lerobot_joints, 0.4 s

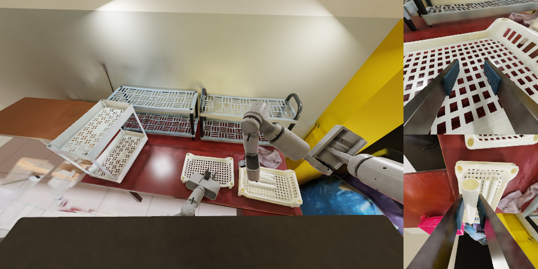R joints -35 86 35 -84 43 128 -23, 349 -245 197, -7 -29 -95, 98 -18 -2, 18. L joints -86 -113 150 -49 81 39 -85, 440 -62 31, 77 -37 -53, -43 -90 0, 41. Torso joints 269. Base. Camera 62 3 808, 66 -1 -75, -1 -100 0
{"right_j1.pos": -35.0, "right_j2.pos": 85.5, "right_j3.pos": 34.9, "right_j4.pos": -84.1, "right_j5.pos": 42.7, "right_j6.pos": 128.3, "right_j7.pos": -22.7, "right_grip.pos": 20, "left_j1.pos": -86.3, "left_j2.pos": -113.2, "left_j3.pos": 150.4, "left_j4.pos": -49.3, "left_j5.pos": 80.7, "left_j6.pos": 39.0, "left_j7.pos": -85.0, "left_grip.pos": 44, "t1.pos": 269.0, "forward.pos": 0.0, "left.pos": 0.0, "turn_left.pos": 0.0}

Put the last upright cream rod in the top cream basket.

{"right_j1.pos": -38.5, "right_j2.pos": 89.1, "right_j3.pos": 22.2, "right_j4.pos": -68.2, "right_j5.pos": 35.5, "right_j6.pos": 121.9, "right_j7.pos": -22.6, "right_grip.pos": 0, "left_j1.pos": -86.2, "left_j2.pos": -113.1, "left_j3.pos": 150.3, "left_j4.pos": -49.4, "left_j5.pos": 80.5, "left_j6.pos": 39.1, "left_j7.pos": -84.8, "left_grip.pos": 44, "t1.pos": 269.0, "forward.pos": -0.1, "left.pos": -0.1, "turn_left.pos": 0.0}
